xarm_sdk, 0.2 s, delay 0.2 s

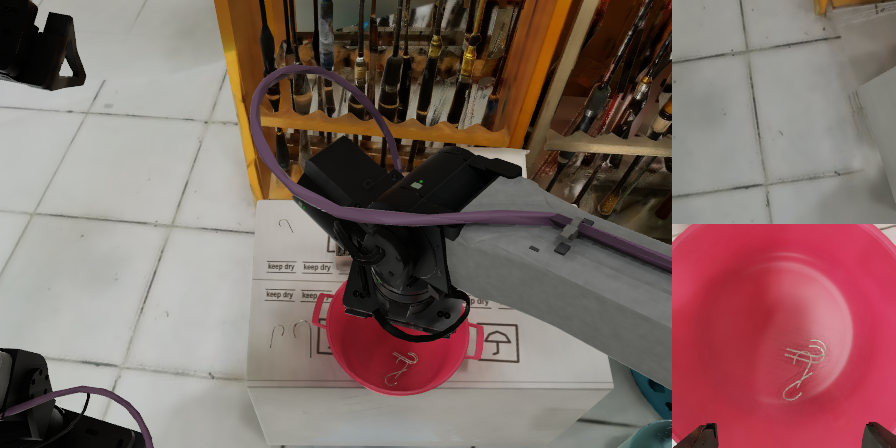R 208 -39 154, 31 -1 -95, 0 -100 1, 45. L 275 362 313, 48 2 -88, 2 -100 -2, 90. Camera -73 -47 676, 56 16 -82, 27 -96 0
right.set_servo_cartesian([207.8, -38.9, 154.2, 179.5, -17.8, 0.4])
right.set_gripper_position(426)
left.set_servo_cartesian([275.1, 362.2, 312.6, -179.0, -28.6, 0.8])
left.set_gripper_position(850)

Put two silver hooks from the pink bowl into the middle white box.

right.set_servo_cartesian([210.6, -40.6, 117.0, 181.0, -13.2, -0.5])
right.set_gripper_position(496)
